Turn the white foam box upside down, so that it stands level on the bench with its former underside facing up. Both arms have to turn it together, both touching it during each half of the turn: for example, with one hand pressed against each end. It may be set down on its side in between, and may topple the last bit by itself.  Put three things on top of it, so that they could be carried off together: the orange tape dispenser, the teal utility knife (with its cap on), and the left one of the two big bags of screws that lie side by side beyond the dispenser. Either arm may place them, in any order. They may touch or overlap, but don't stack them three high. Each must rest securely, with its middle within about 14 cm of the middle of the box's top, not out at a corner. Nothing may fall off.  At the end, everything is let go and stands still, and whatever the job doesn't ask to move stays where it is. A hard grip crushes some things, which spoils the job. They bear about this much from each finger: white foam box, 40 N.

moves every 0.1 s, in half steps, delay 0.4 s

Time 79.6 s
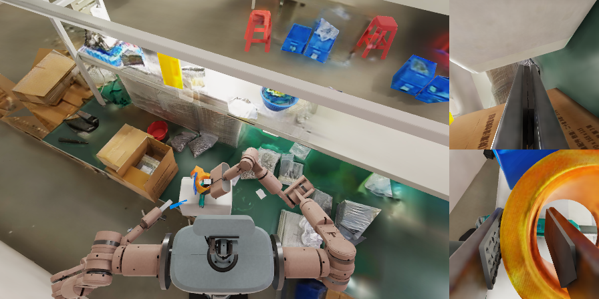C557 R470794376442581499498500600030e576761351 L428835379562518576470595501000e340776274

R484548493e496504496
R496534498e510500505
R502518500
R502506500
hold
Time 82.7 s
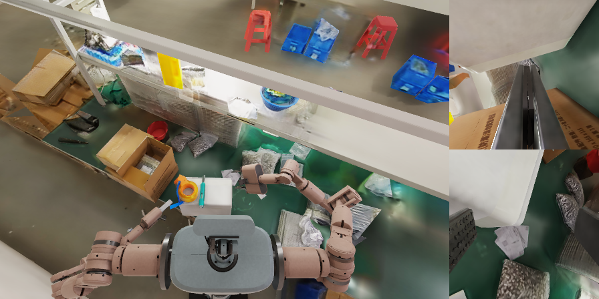C557 R521800398440571536475440576081e632764341 L428835379562518576470595501000e340776274

R586598540538506494500
R582602536540508492500
R575600528540510492500
R567594523538510492500
R555580517532510494500
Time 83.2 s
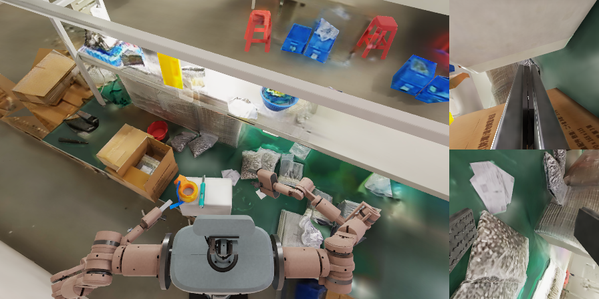C557 R547822413444553563473416547081e648771319 L428835379562518576470595501000e340776274

R545568512526510493500
R522536505514506497500
R502512498
hold
hold
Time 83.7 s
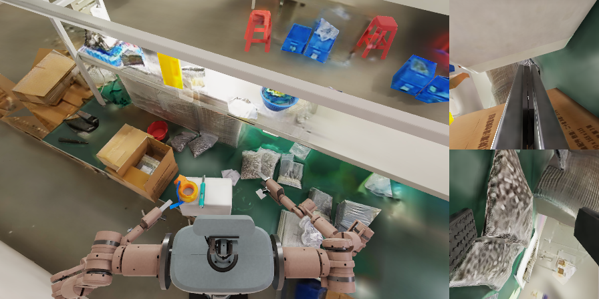C557 R565844421454532583468407519081e644783304 L428835379562518576470595501000e340776274

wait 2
R487510517
R472518535500498502500
R466512548
R463502558
R467496554
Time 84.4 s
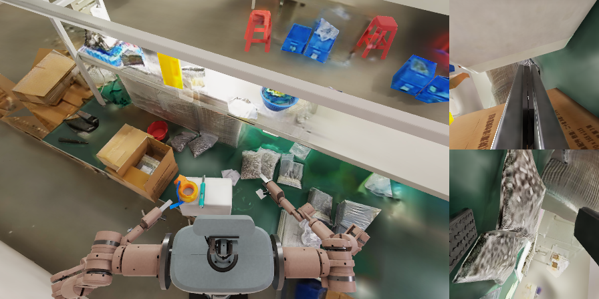C557 R565847422456531584468407518081e639786304 L428835379562518576470595501000e340776274

R472496549
R478496539
R482496531
R489496517500498498460
R496496506500498500460
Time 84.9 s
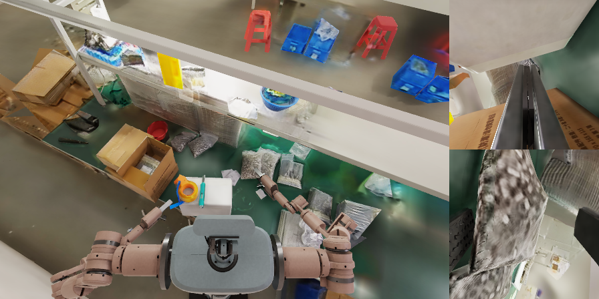C557 R557849434455531583469407518081e631786316 L428835379562518576470595501000e340776274

R498498502502500500460
R500498502502500500460
R500500500500500500463
R500498500500500500464
R500500500500500500466
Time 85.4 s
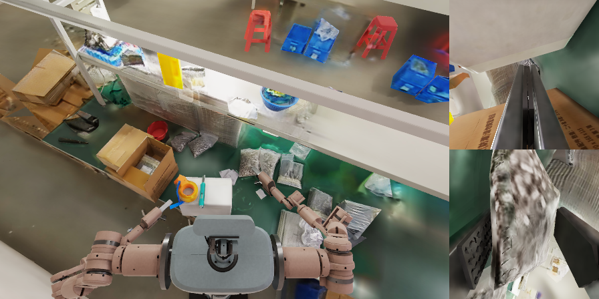C557 R555849438454531583467407517038e628784321 L428835379562518576470595501000e340776274

R500500500500500500466
R500500500500500500467
hold
hold
hold
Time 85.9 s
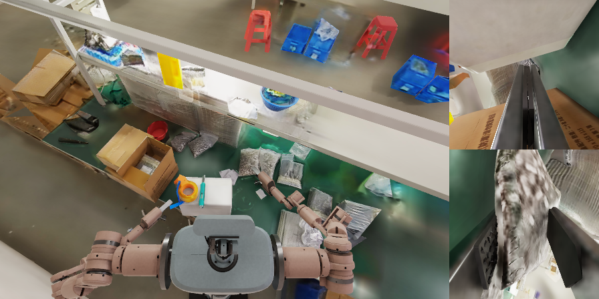C557 R554849438454531583468407517034e628785320 L428835379562518576470595501000e340776274

hold
R500460500510500501490
R500420500518500501490
R509392482518510509490
R516378467517518515472
R507388438513514521476
R494396420511506525478
R477406409511500523479
R465412404513498521480
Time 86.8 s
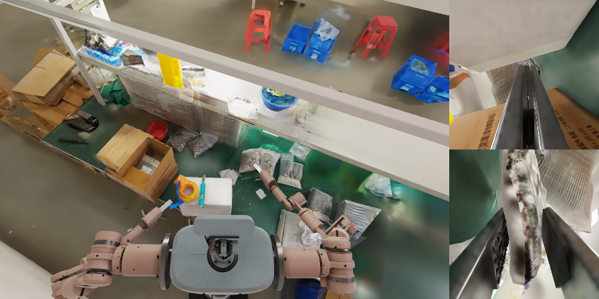C557 R555831436457520588471405508024e630789310 L428835379562518576470595501000e340776274

R449424397511496521480
R439438395509494518490
R429454394509494514490
R421464394509494512490
R417476394507494510490
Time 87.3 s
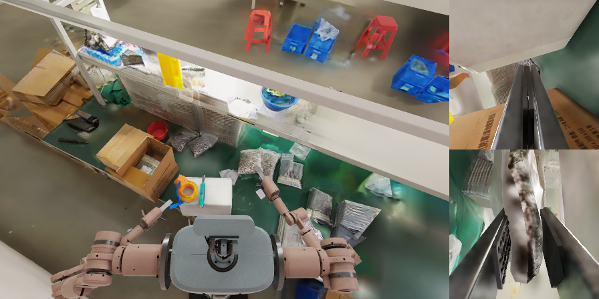C557 R550805415457502590491400497021e626797283 L428835379562518576470595501000e340776274

R415482394506492508490
R415492394506492506490
R413496393506494504490
R419510402504492504490
R424520410504492504490
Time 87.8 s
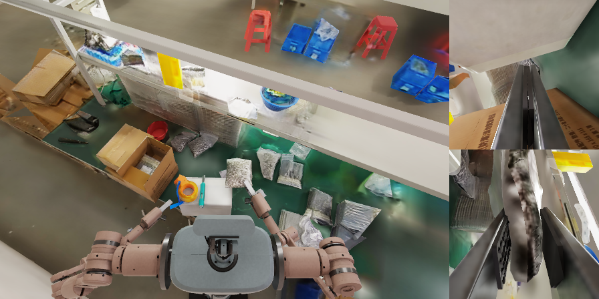C557 R530795388453490587502401489021e617799263 L428835379562518576470595501000e340776274

R443542439506490502490
R462558464506488504490
R483554485506492502490
R494552496
R496536500
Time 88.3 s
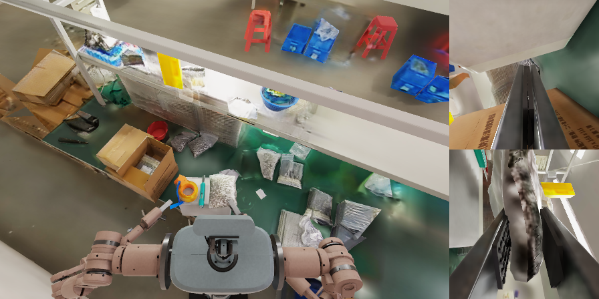C557 R509798363446484583506401485020e608797251 L428835379562518576470595501000e340776274

R496524500
R498516500
R500510500
R500508500
R498508500
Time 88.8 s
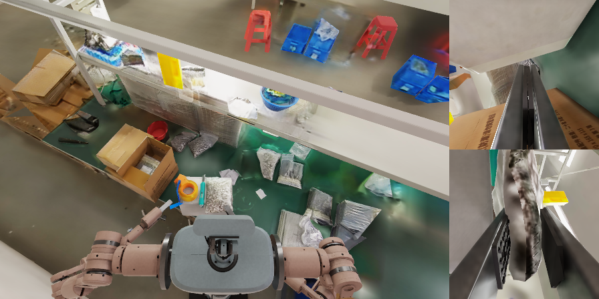C557 R506806360444477580510403479021e607799257 L428835379562518576470595501000e340776274

R498508500
R500508500
R498508498
R498508498
R500508500
R500508500498500498540
R498508500498500498540
R500502498500500500540
R500498500500500500523
R500500500500500500510
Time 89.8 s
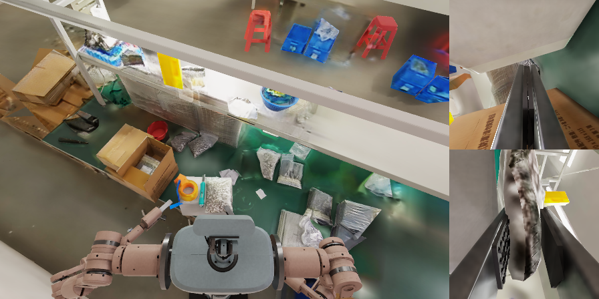C557 R506808360444479580509402480029e606799257 L428835379562518576470595501000e340776274

hold
hold
hold
hold
R522508469
